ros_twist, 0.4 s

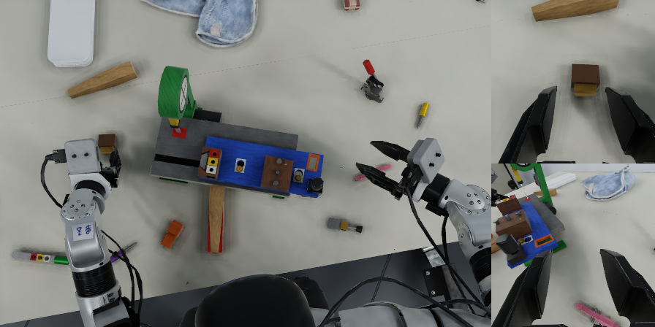R 259 -245 111, 70 67 -25, 64 -75 -18, 44. L 389 213 29, 79 -13 -60, -16 -99 2, 46. Camera 81 8 926, 25 -5 -97, -21 -98 0

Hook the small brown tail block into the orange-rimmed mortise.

right_twist: {linear: {x: 0.000, y: 0.000, z: 0.000}, angular: {x: 0.00, y: 0.00, z: 0.00}}
right_gripper: {position: 0.045}
left_twist: {linear: {x: 0.000, y: 0.000, z: 0.000}, angular: {x: 0.00, y: 0.00, z: 0.01}}
left_gripper: {position: 0.045}
